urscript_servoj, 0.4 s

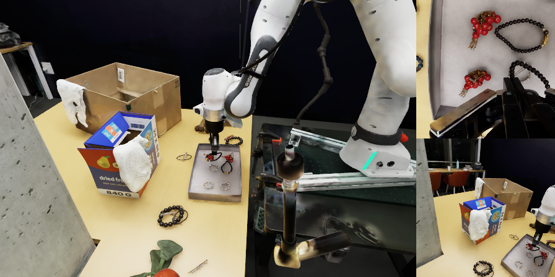R joints -10 37 7 -125 -12 160 -7, 539 -14 75, -2 1 -100, -25 97 1, 6. Camera 404 752 683, 17 -80 -57, -98 -21 0
servoj([-0.1804, 0.6374, 0.1230, -2.1748, -0.2144, 2.7900, -0.1308])
rq_move(238)

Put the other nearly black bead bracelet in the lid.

servoj([-0.0355, 0.6010, 0.0692, -2.2747, -0.1644, 2.8682, 0.1264])
rq_move(255)
